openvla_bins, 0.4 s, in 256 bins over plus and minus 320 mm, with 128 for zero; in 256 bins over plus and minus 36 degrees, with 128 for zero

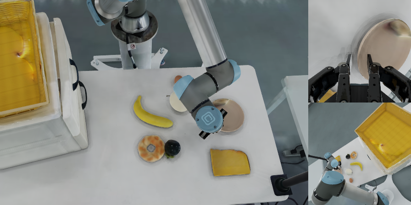R 242 92 1046, 27 15 95, 65 -75 -7, 33. Camera 999, 3 -45 -89

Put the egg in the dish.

124 126 115 128 128 128 95
